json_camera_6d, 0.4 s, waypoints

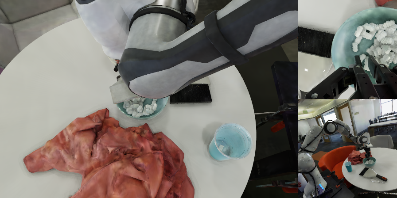R -4 -35 588, 22 38 90, -95 28 11, 18. Camera 606, 0 -45 -89
{"arm": {"position": [-0.004, -0.035, 0.588], "rotation": [0.206, 0.884, -0.420, -0.954, 0.276, 0.114], "gripper": 0.018}}

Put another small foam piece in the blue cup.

{"arm": {"position": [0.018, -0.010, 0.661], "rotation": [0.242, 0.902, -0.358, -0.953, 0.291, 0.088], "gripper": 0.019}}
